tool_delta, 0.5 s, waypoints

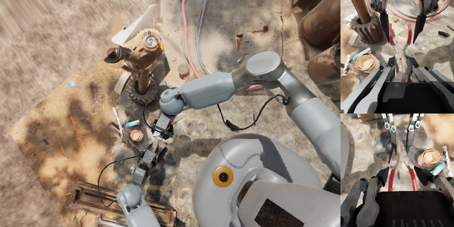R -57 1132 -29, -21 86 -47, -91 0 42, 65. L -77 1145 -68, 30 67 67, 91 0 -41, 26. Camera 1307, 0 100 7, 100 0 0

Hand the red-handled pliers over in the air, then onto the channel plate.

R467481411500500499526 L460490486502501502474
